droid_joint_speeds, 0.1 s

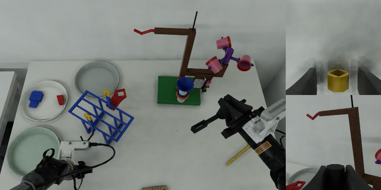R joints -18 60 -29 -67 -56 66, 307 -217 315, 85 53 1, 52 -83 -18, 16. L joints -20 80 -23 3 23 -24, 202 238 17, 22 -1 -97, 0 -100 1, 38. Camera -12 5 912, 50 0 -87, 0 -100 0

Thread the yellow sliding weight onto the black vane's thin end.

[0.00, 0.00, 0.00, 0.00, 0.00, 0.00, 0.99, 0.00, 0.00, 0.05, -0.03, -0.06, 0.11, 0.92]
